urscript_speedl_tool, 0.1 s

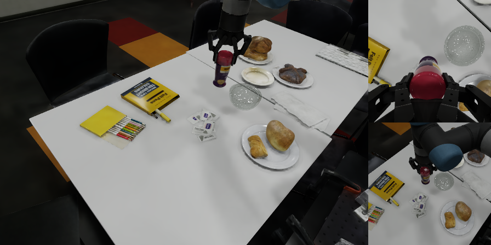R 162 399 703, 0 100 -1, 99 0 -15, 46. Camera 608, 5 71 71, 100 -7 0

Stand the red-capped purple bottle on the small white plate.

speedl(in_tool([0.000, 0.000, 0.000, 0.00, 0.00, 0.00]), a=5)
rq_move(140)
